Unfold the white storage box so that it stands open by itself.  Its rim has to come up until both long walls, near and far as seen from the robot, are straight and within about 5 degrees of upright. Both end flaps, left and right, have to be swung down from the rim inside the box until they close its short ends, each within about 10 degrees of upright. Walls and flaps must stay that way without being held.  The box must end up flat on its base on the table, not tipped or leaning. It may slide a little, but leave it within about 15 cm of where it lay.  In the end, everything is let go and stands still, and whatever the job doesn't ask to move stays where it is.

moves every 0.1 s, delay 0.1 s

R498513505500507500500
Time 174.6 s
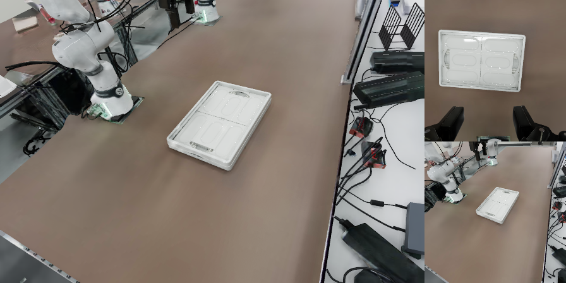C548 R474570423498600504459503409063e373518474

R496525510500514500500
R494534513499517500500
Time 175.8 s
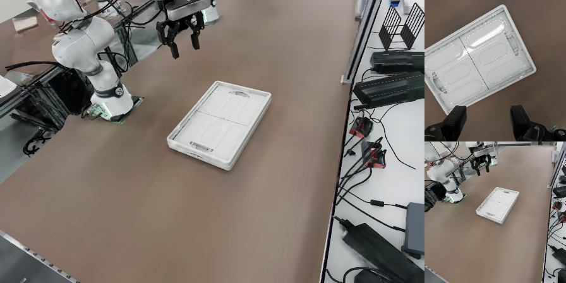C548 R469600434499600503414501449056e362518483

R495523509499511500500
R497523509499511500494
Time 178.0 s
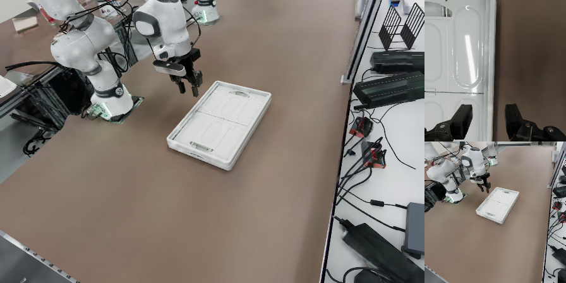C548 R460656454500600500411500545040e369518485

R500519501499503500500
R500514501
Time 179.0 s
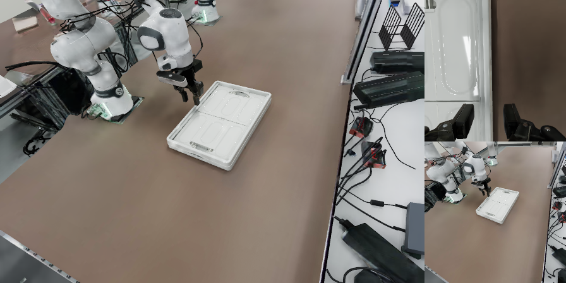C548 R460667454500600500412500548038e377518480

R501502500
R500500500
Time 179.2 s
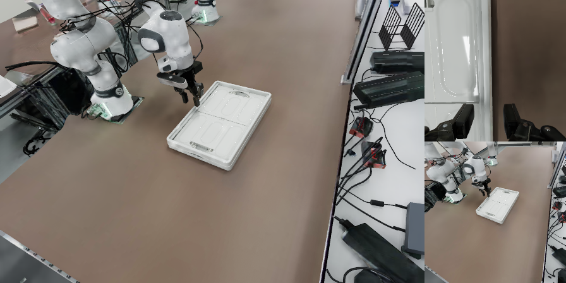C548 R460668454500600500412500548038e378518479

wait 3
R501506500
R502511501
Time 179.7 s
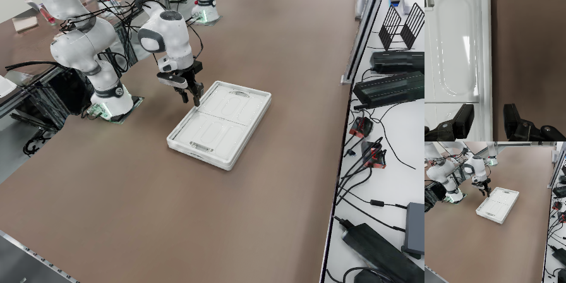C548 R460668454500600500412500548038e379519478

R503516502500501500500
R504515502
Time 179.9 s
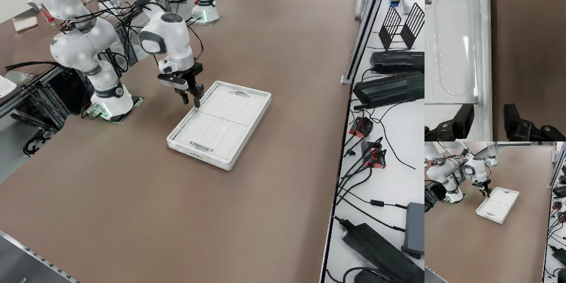C548 R460671455500600500413500549038e380519477

R504513502
R504512502
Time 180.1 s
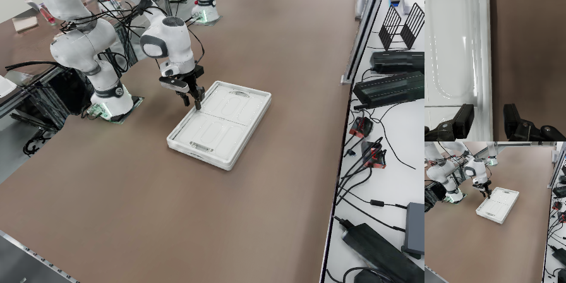C548 R461674455500600500413500549038e383520474

R503507500500500500461
R502502499500500500461
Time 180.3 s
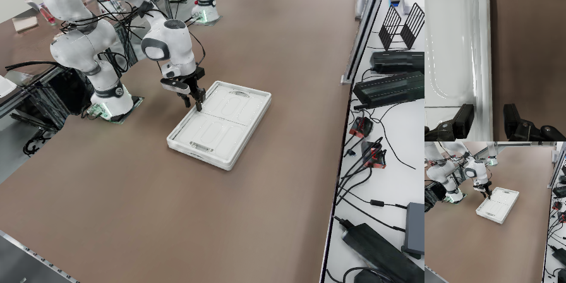C548 R461676456500600500413500549036e385520472

R501499500500500500463
R500500501500500500470
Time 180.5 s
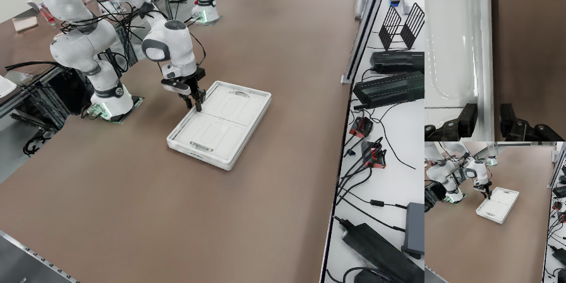C548 R461676455500600500413500549025e386520472

R500500501500500500478
R500500500500500500485
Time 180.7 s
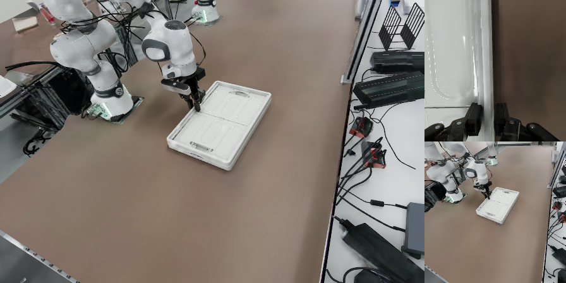C548 R462676455500600500413500549012e386520472

R499500500500500500489
R499500500500500500490
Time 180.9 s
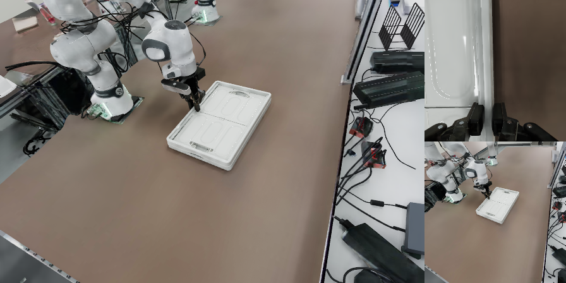C548 R462676455500600500413500549010e386520472

R499500501500500500489
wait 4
R499489500
R499478500
R501463500
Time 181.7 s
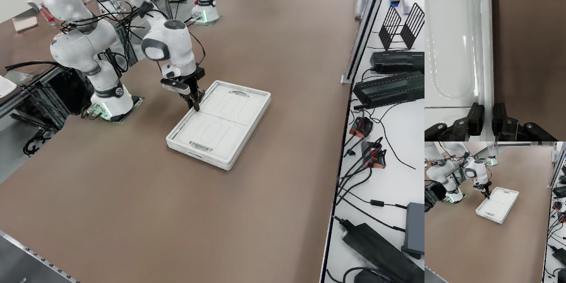C548 R461674455500600500413500549010e384520474

R502458500
R502456500
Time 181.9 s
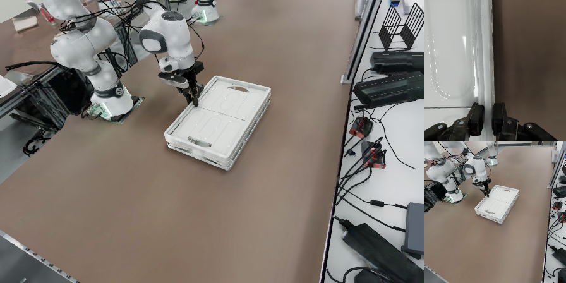C548 R461667456500600499413500549010e377518480

R502456500
R502455500
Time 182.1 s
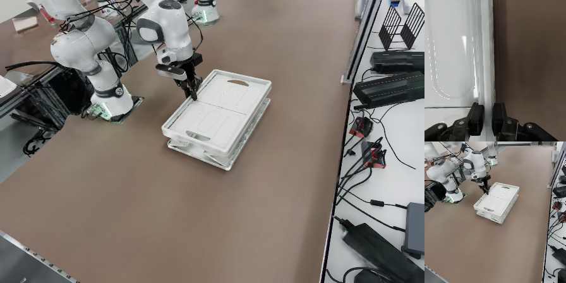C548 R461658456500600499413500549010e371518485

R502455500
R502457499
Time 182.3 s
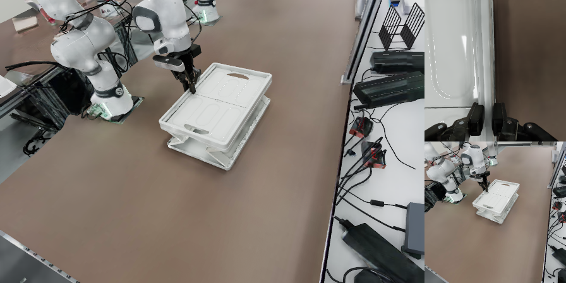C548 R461647456500600499413500549010e363518490

R502459499
R502466499
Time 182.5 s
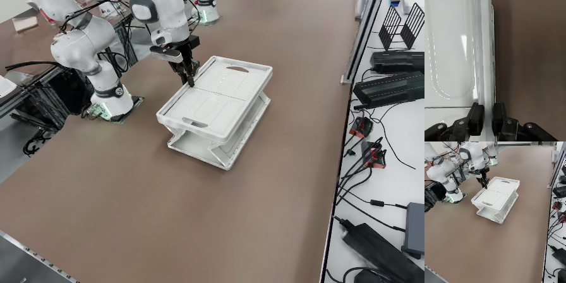C548 R461641456500600499413500549010e360519492

R502471500
R502478500
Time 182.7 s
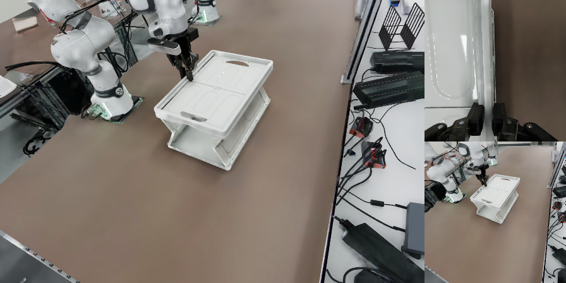C548 R461634455500600499413500549010e356519494

R502481500
R502488500
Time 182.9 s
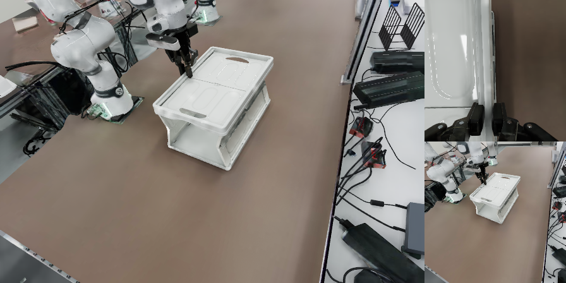C548 R461631456500600499413500549010e355520495

R502494500
R502497499
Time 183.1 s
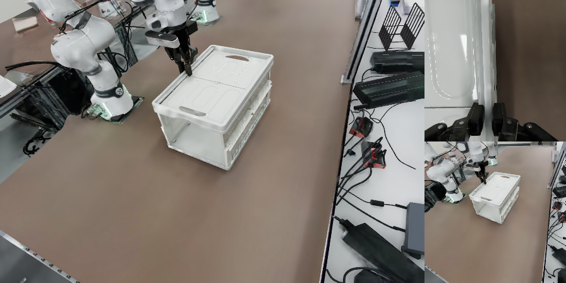C548 R461630456500600499413500549010e355520495

R502497499
R502497499
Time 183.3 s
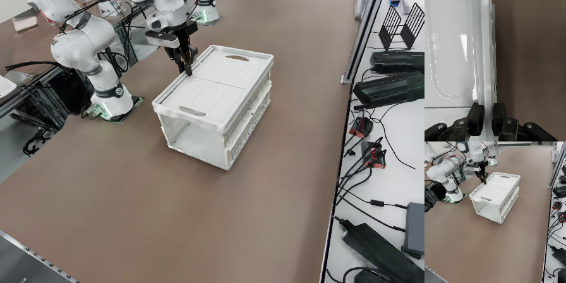C548 R461630456500600499413500549010e355520495

R502497499
R502497499
R502497500
R502497500
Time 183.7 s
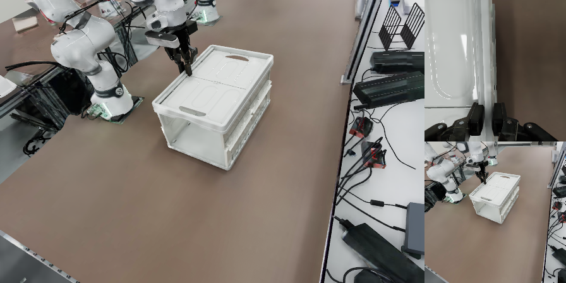C548 R461630455500600499413500549010e355520495

R502498500
hold
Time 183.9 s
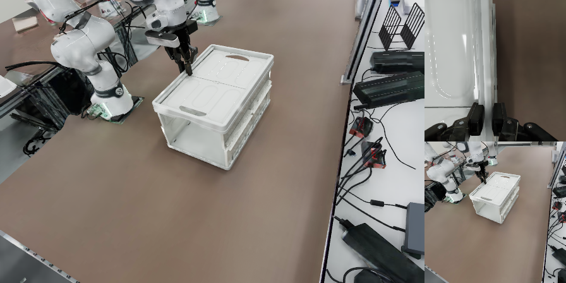C548 R461630455500600500413500549010e355520495

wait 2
R500501500
R500502500
R500502500500500500515
